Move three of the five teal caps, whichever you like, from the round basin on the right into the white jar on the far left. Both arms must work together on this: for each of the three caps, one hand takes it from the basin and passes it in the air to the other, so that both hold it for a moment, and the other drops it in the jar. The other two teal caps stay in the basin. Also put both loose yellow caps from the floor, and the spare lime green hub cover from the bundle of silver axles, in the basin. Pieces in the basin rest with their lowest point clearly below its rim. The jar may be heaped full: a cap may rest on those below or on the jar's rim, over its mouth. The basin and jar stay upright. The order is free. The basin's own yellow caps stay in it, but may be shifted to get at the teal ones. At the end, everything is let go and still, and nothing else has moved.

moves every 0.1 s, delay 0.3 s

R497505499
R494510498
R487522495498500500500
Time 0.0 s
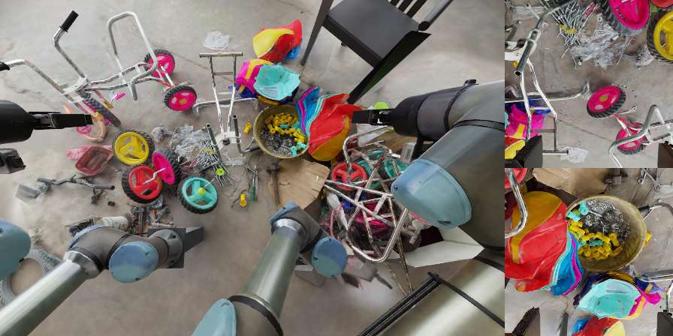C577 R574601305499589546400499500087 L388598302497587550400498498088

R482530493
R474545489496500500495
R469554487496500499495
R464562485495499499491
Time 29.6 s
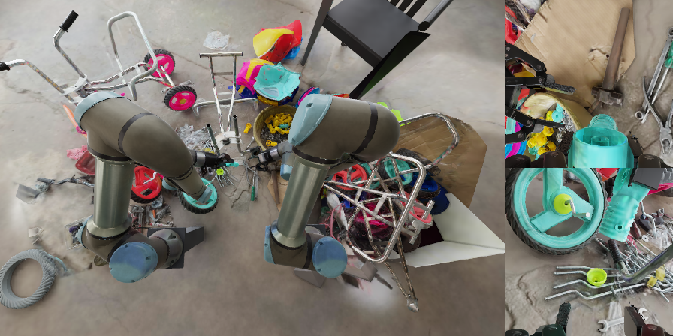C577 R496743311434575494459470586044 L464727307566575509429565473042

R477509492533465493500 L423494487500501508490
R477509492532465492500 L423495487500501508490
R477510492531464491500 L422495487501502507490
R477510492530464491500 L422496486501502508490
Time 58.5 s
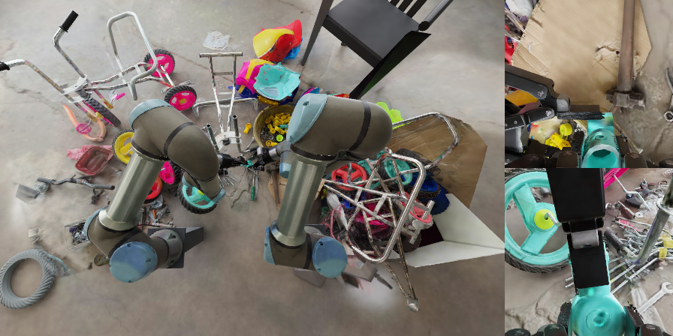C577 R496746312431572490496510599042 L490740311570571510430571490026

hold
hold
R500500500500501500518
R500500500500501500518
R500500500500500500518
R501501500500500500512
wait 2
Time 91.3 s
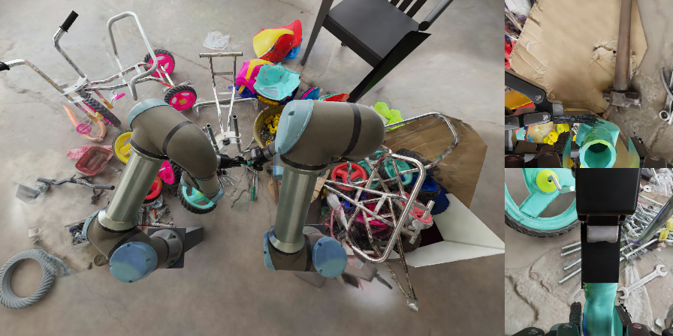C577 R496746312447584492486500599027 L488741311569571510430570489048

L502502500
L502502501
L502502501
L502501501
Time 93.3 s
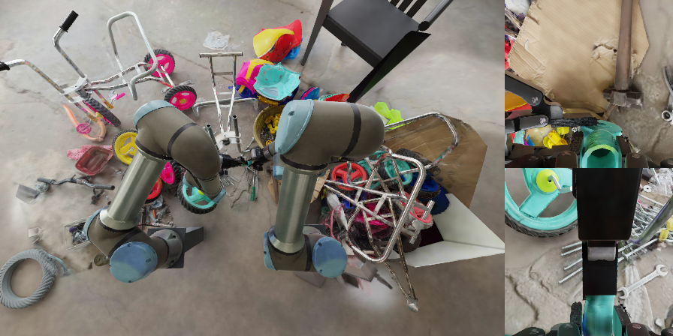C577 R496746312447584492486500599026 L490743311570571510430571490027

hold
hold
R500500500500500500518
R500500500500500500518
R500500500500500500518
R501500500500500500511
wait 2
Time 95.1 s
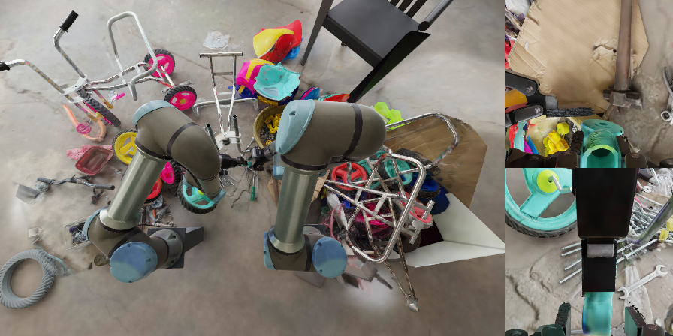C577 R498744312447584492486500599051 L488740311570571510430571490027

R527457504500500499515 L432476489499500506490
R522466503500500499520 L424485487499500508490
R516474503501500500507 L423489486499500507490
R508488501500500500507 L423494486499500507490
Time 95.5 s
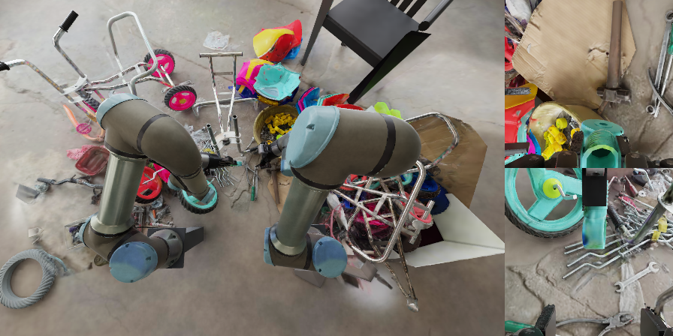C577 R507729313447584492486500599080 L469731307567573510428568489027

R503494501 L423494486499500507490
L423493486499500508490
L422493486500500508490
L423494486500500508490
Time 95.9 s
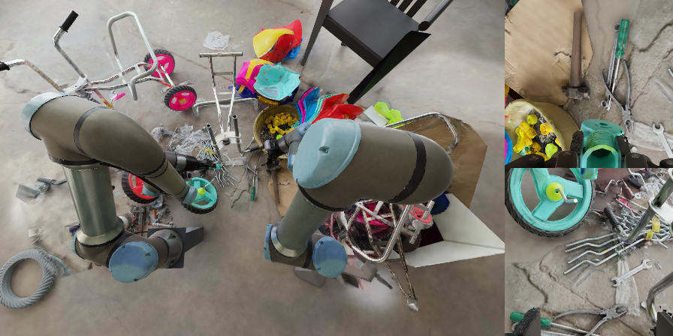C577 R511723314447585492486500599087 L441728302560579508422561488027

L423495485500500507490
L423496484499500508490
L423497483499500508490
L423499483499500508490
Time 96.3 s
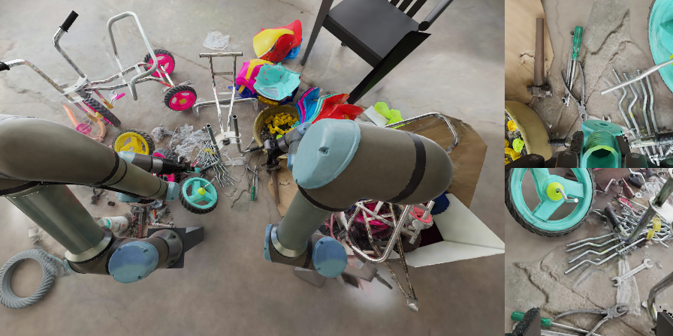C577 R511723314447585492486500599087 L413726297552585507416553488027

L423501481499500508490
L424503479499500508490
L424504478499500508490
L424506476500500508490
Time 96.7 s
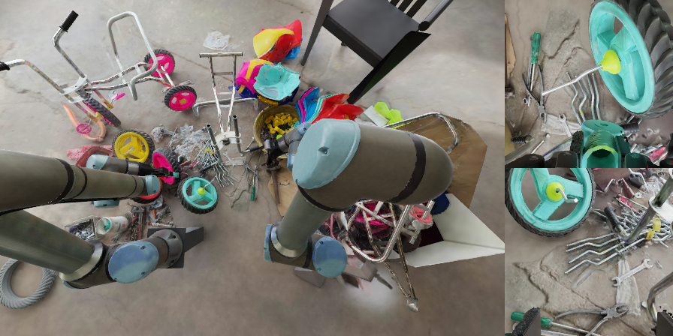C577 R511723314447585492486500599087 L386726290544590506411544487027

L425507476500500509490
L426509473499500509490
L427511472499499508490
L428513470499499507490
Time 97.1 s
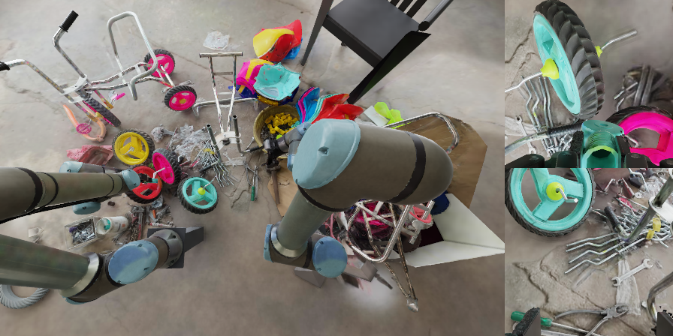C577 R511723314447585492486500599087 L359728281534594505407535487027

L429515469499500507490
L430517467498500508490
L431519466499500508490
L433521465499500508490
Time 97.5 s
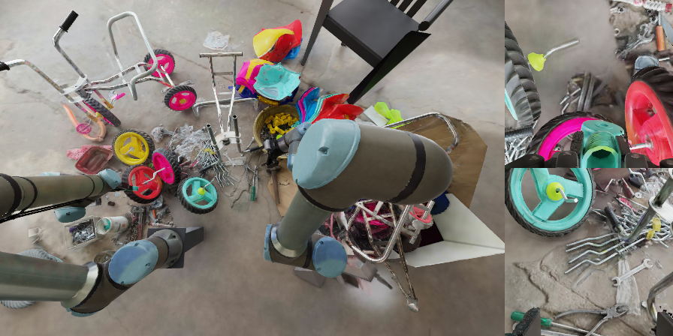C577 R511723314447585492486500599087 L333732271525597504404525486027

L433522464499500508490
L434524462499500508490
L435525461499500508490
L437527461499500507490
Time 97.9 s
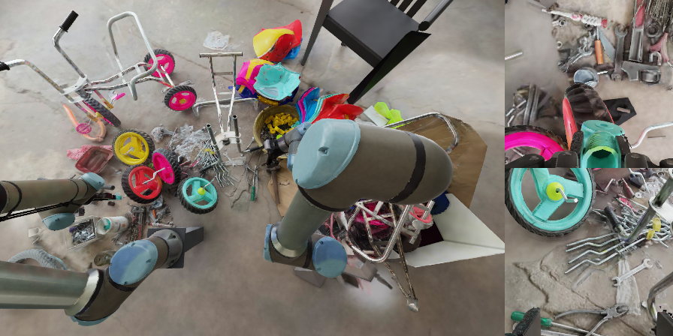C577 R511723314447585492486500599087 L308739259515599502402516486027

L439527461499500507490
L447523466499500506490
L455519471499500506490
L470513481499499504490
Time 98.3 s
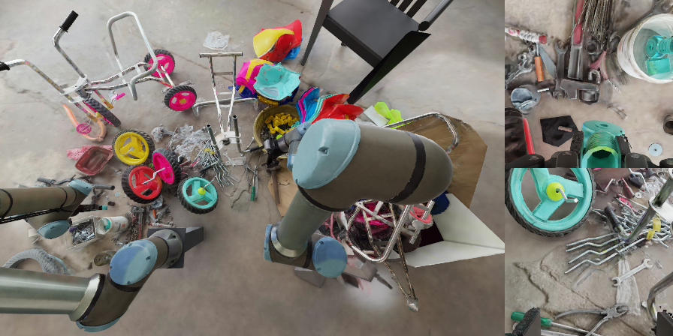C577 R511723314447585492486500599087 L285749245506600501401506486027

L479510486
L491504493
L495502496
hold
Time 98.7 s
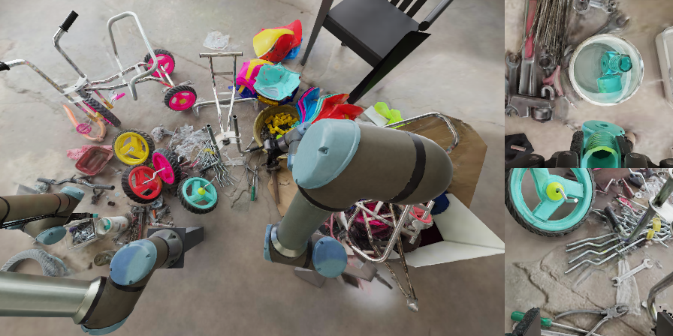C577 R511723314447585492486500599087 L273754237501600500401501486027

hold
L502502494
L504504489
L507506485
L506506487
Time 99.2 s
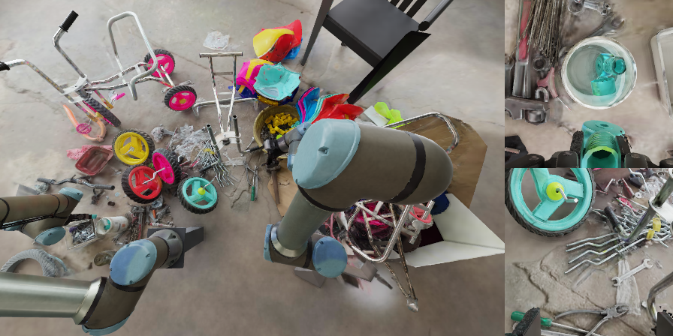C577 R511723314447585492486500599087 L272755236501600500401501486027

L506506487
L505506487
L506507485
L506507485
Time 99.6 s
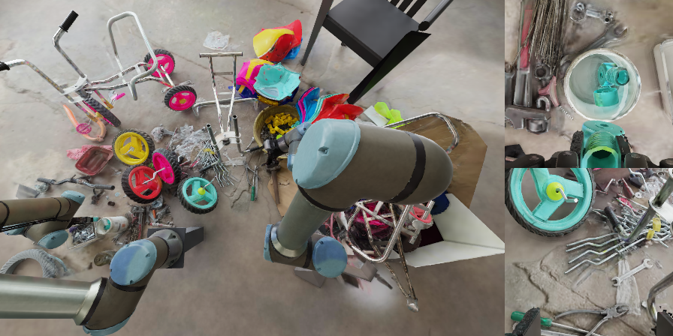C577 R511723314447585492486500599087 L274757232501600500401501485027

L507507485
L506506487
L505509490
L504512492
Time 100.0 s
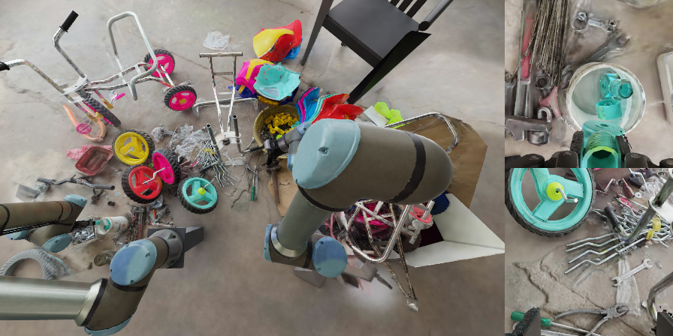C577 R511723314447585492486500599087 L276759227501600500401501485027

L504515492
L504515492
L503512493
L501512496
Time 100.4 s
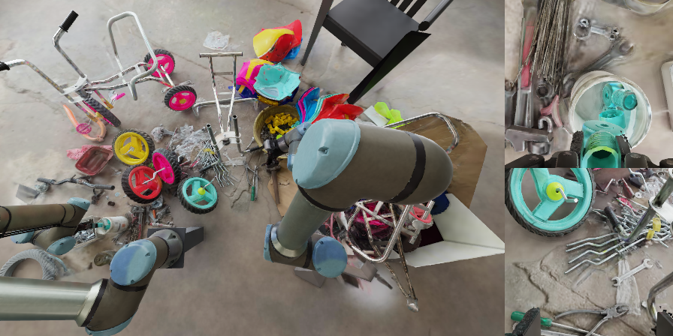C577 R511723314447585492486500599087 L278763224501600500401501485027

L499511498
L499513500
L500511500
L500511500
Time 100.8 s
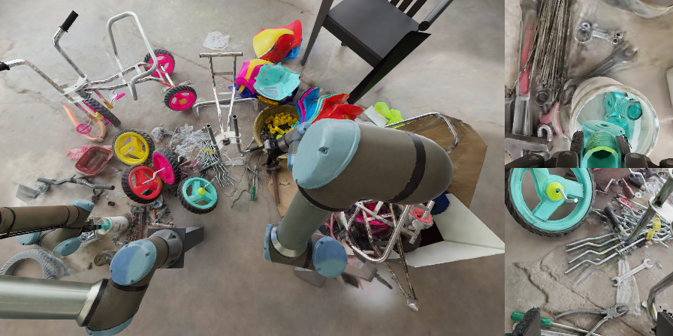C577 R511723314447585492486500599087 L278768222501600500401501485027

L500509500
L499509500
L499508500
L499507500
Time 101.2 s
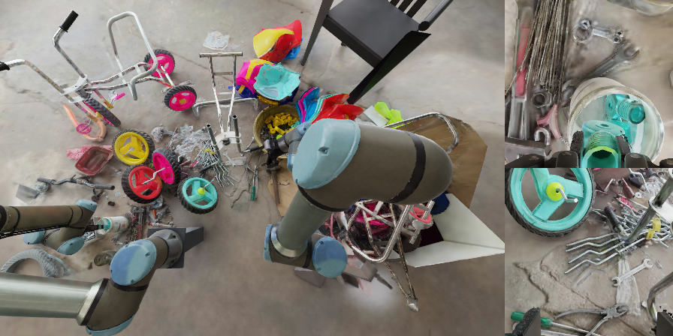C577 R511723314447585492486500599087 L278771222501600500401501485027

L500506500
L500505499
L500505500
L499504500
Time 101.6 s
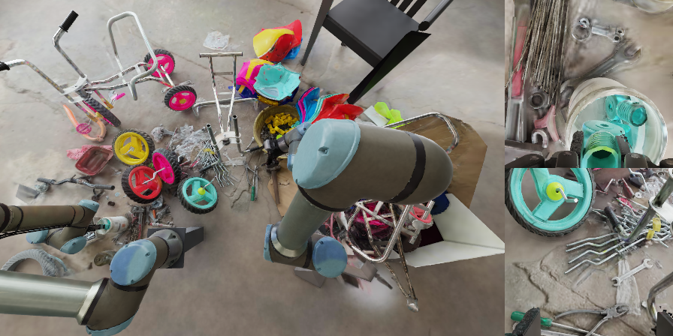C577 R511723314447585492486500599087 L278774222501600500401501485027

L499504500
L499504500
L500504500
L500503500
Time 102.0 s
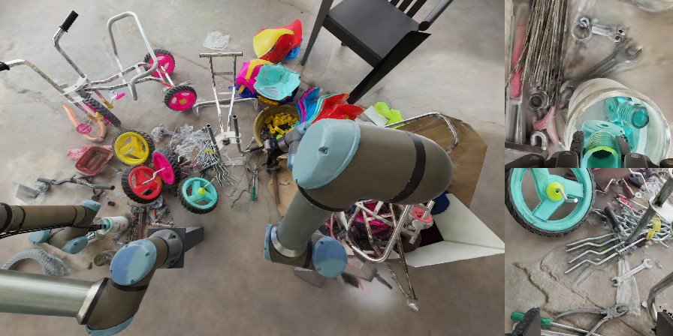C577 R511723314447585492486500599087 L278775222501600500401501485027

L500503500
L499503500
L499503500
L499503500
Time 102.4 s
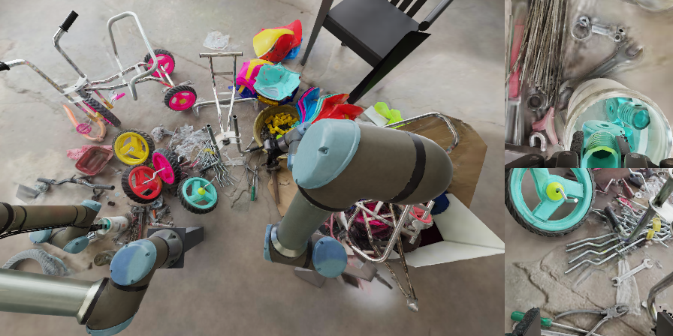C577 R511723314447585492486500599087 L278777222501600500401501485027

L500503500
L500503500
L500503500
L499503500
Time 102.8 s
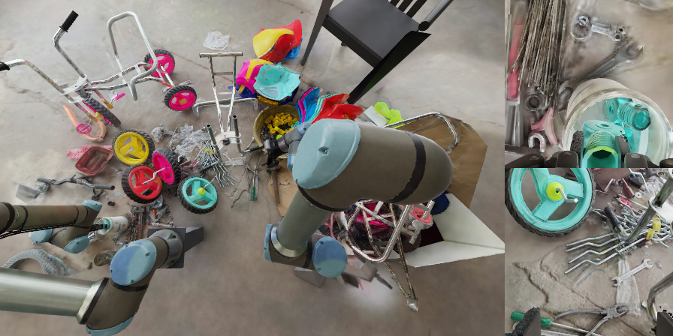C577 R511723314447585492486500599087 L278778222501600500401501485027

L499503500
hold
L500501500500500501516
L500500500500500501516
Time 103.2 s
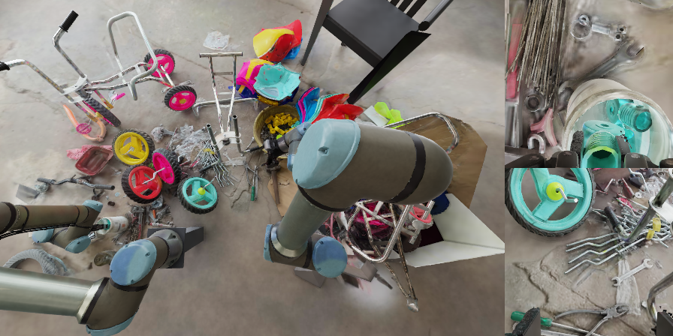C577 R511723314447585492486500599087 L278779222501600500401501485027

L500500500500500501516
L500500500500500500511
hold
hold
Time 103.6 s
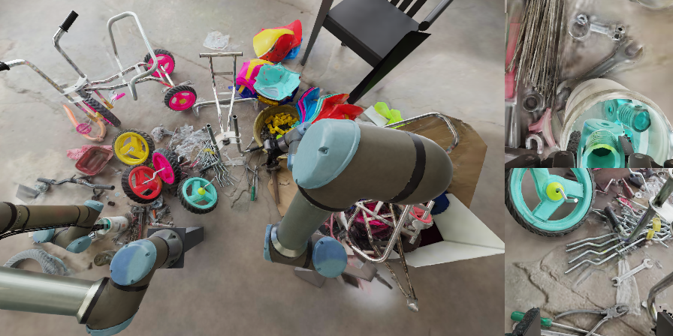C577 R511723314447585492486500599087 L278779222500600500401500485043

hold
hold
hold
hold
